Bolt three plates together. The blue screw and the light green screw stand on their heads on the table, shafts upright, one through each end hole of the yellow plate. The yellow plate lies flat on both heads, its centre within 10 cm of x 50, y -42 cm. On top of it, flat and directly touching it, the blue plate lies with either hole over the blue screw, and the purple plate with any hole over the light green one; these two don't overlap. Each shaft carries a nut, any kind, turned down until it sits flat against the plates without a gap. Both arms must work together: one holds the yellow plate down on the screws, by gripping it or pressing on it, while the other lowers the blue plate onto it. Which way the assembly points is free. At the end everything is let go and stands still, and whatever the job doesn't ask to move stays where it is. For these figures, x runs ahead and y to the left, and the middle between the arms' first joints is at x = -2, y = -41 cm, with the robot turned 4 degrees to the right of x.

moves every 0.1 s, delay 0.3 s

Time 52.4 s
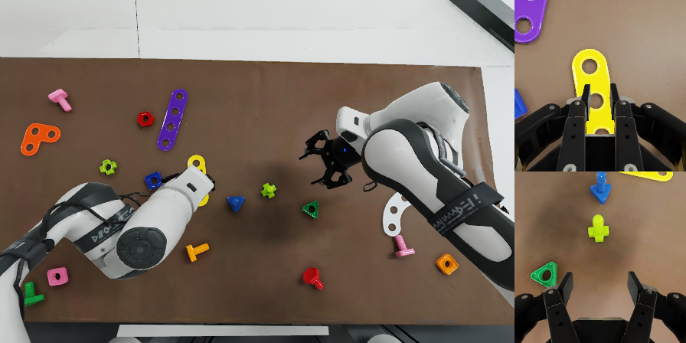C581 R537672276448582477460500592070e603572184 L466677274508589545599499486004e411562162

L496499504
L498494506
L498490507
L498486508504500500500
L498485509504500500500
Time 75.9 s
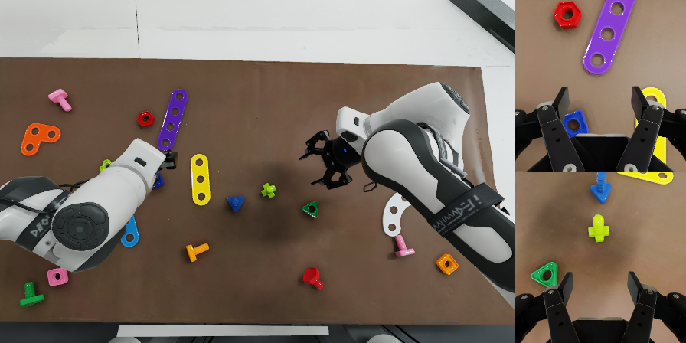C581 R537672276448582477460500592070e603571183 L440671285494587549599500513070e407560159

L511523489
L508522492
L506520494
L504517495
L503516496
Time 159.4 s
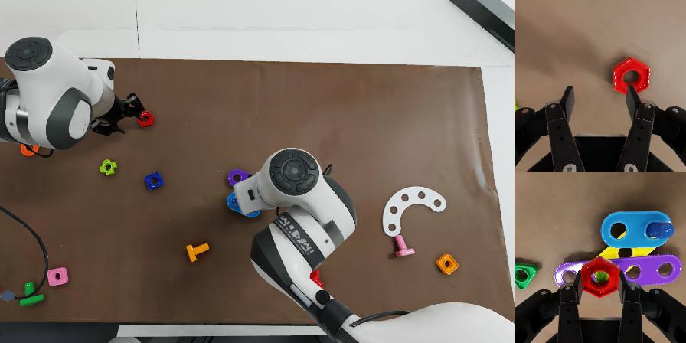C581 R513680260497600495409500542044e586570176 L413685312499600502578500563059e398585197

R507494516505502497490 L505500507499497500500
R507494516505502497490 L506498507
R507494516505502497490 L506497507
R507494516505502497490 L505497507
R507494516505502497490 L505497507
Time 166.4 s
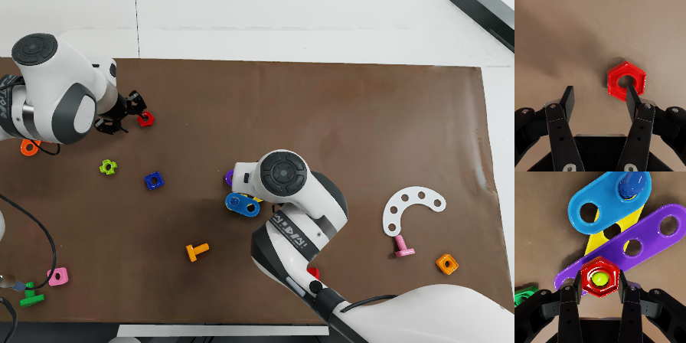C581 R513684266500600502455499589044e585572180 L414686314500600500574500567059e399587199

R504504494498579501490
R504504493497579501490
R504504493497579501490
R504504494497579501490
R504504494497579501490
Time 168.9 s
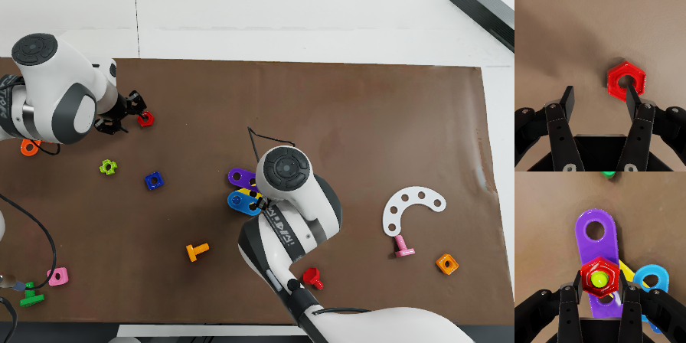C581 R514685267501600502454502411044e573572172 L414686314500600500574500567059e399587199

R501504491
R501504491
R501504491
R501504491
R501504491
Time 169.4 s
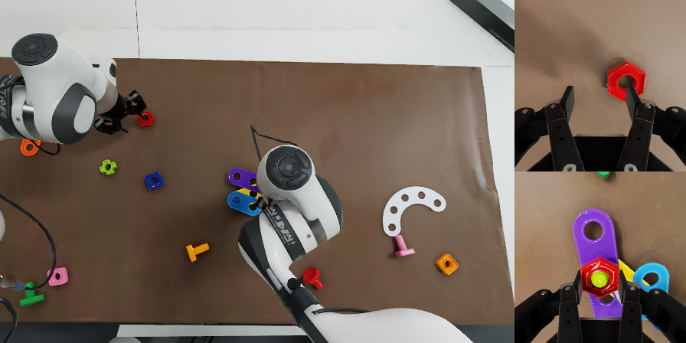C581 R514685267500600502452502412044e573572172 L414686314500600500574500567059e399587199

R501504491498500500530
R501504491498500500530
R501504491498500500530
R500502493499500500524
R497494501501499501511
R496489506
R496489507
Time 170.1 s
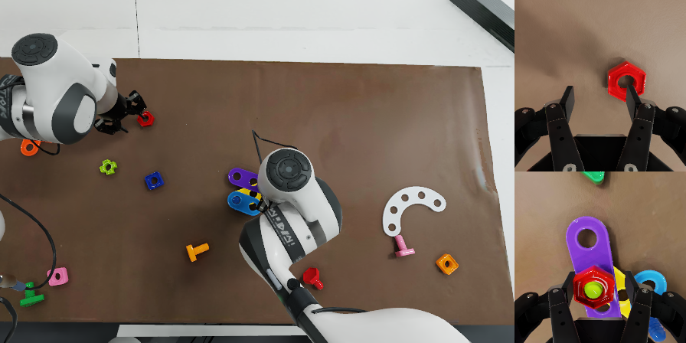C581 R515688263502600498452500413074e573572172 L414686314499600500574500567059e399587199

R497490505
R499493504
R500497502
hold
R501501501
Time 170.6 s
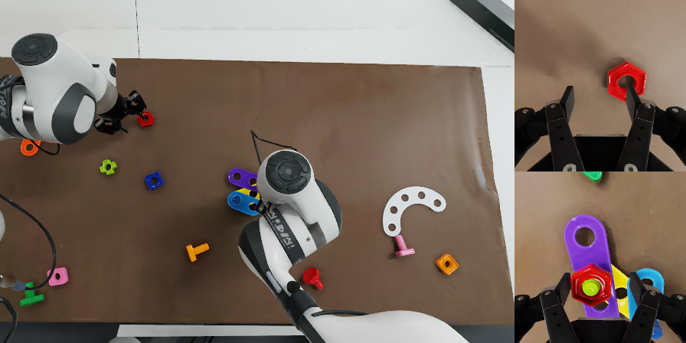C581 R514686264500600500452500412074e573572171 L414686314499600500574500567059e399587199

R501496504
R500491507
R500492506499477499500
R500495503499454499500
R501498502499438499500
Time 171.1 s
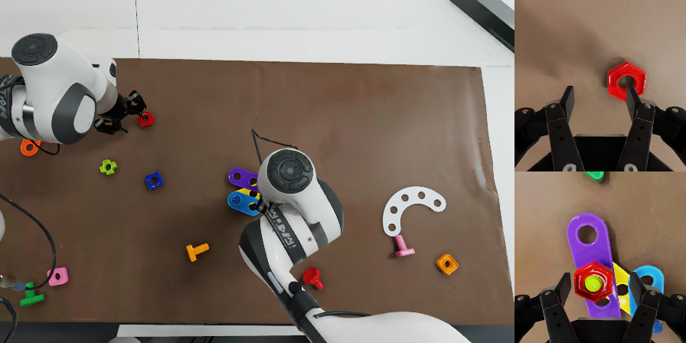C581 R514684265500600501453501411074e574571171 L414686314499600500574500567059e399587199

R502501501500431498500
R504501502501428497500
R504501502501427497500
R504501502501426497500
R504502502501426497500
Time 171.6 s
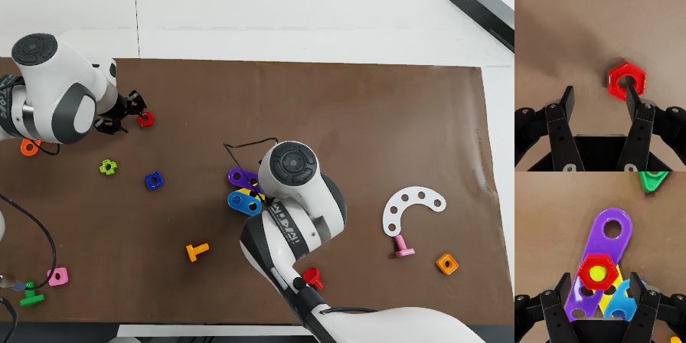C581 R513683266498600500522500402074e575571173 L414686314499600500574500567059e399587199

R504502502502426497500
R503503502502426497500
R503503503502426497500
R503503503502426497500
R503503503501426497500
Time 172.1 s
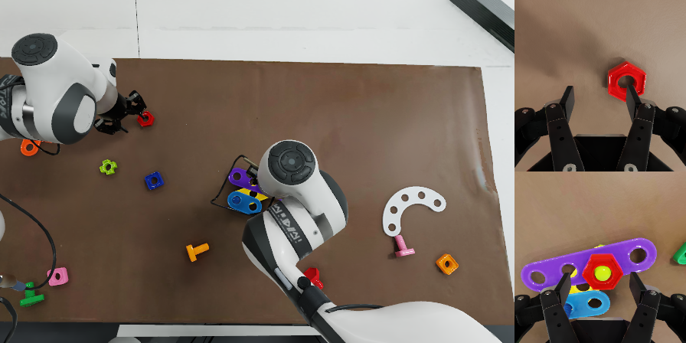C581 R513682265497600499593502463074e578571175 L414686314499600500574500567059e399587199

R503503504501426497500
R503504504501426498500
R503505504501426498500
R503506504501426497500
R503507503502426497500
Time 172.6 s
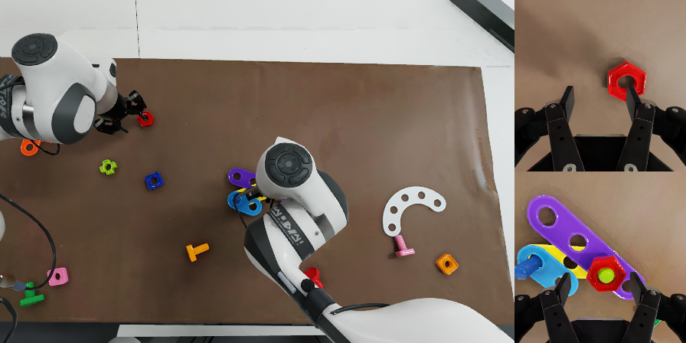C581 R513682265497600499582502557074e581571176 L414686314499600500574500567059e399587199

R503508503501426497500
R503509502501426498500
R503509502501426498500
R503510503501426498500
R503510503501426498500
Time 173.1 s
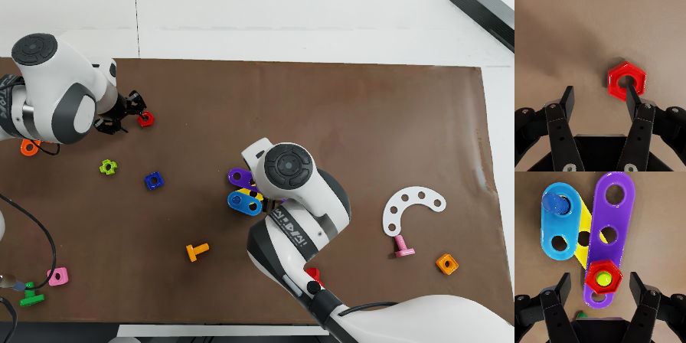C581 R513681265498600499489501599074e584571178 L414686314499600500574500567059e399587199

R502510503501427498500
R502510502501427498500
R502510502501427498500
R503510502501439498500
R503510502501451498500
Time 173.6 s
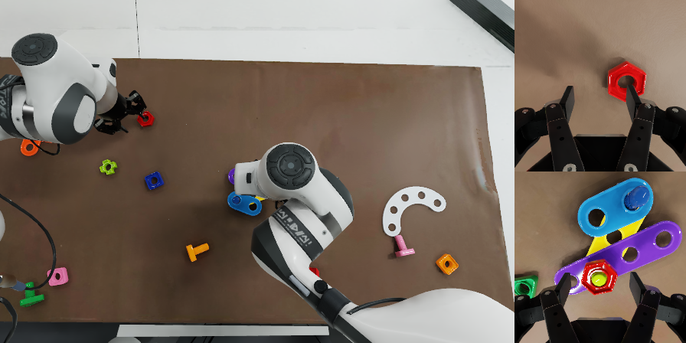C581 R513681266499600499412499547074e587572180 L414686314499600500574500567059e399587199

R503510502501470498500
R503510501500483498500
R502509501500492498500
R502509501500495498500
R503509502500497498500
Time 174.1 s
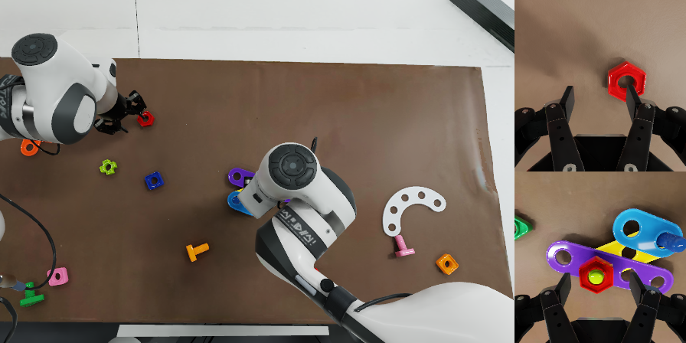C581 R513681266499600499400499500074e589572181 L414686314499600500574500567059e399587199

R504509502500497498500
R503508502
R502506501
R500503501
hold
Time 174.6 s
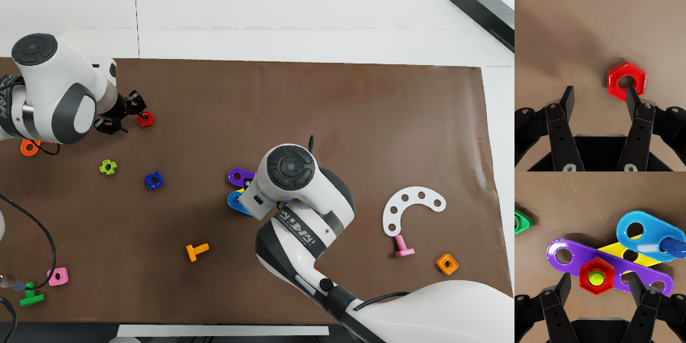C581 R514682266500600500400500497074e589573182 L414686314499600500574500567059e399587199

R499498501
R499497502
R499498502
R500498501
hold
hold
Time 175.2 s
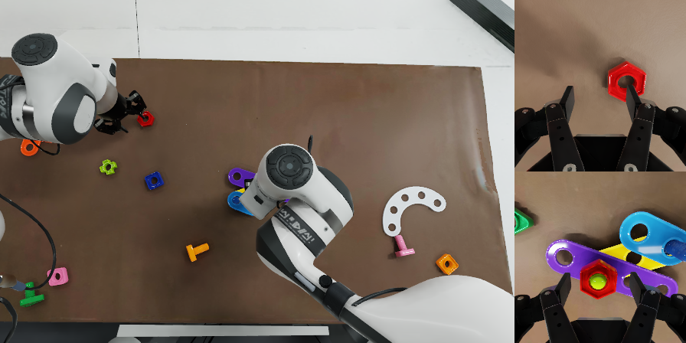C581 R514683266500600499400500496074e589573183 L414686314499600500574500567059e399587199

hold
R500500500500501500460
R500500500500502500460
R500500500500502500460
R500500500500502500460
R500500500500502500460
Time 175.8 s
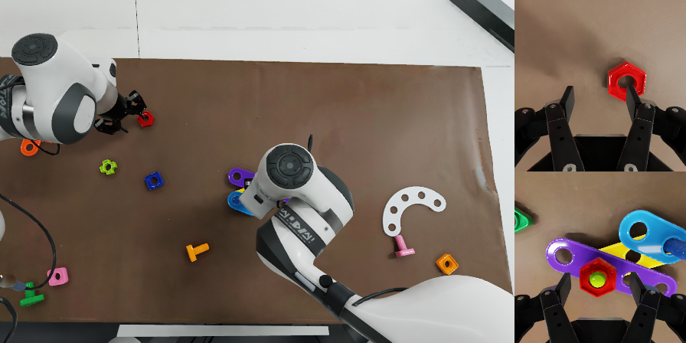C581 R514683266500600500400500496058e589573183 L414686314499600500574500567059e399587199

R500500500500502500460
R500501500500510500460
R500502500500518500490
R500502500500538500490
R499502499500556500490
